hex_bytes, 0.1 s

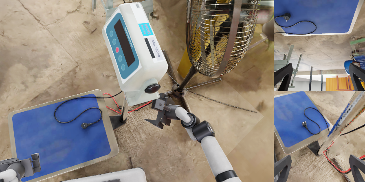R 123 883 303, -75 60 28, 24 -14 96, 89. L -363 932 107, -8 83 56, -98 5 -20, 89. Camera 1440, 7 91 40, 100 -8 0

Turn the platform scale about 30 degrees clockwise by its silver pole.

85884A7E07AA8C083C024800800800800800800033
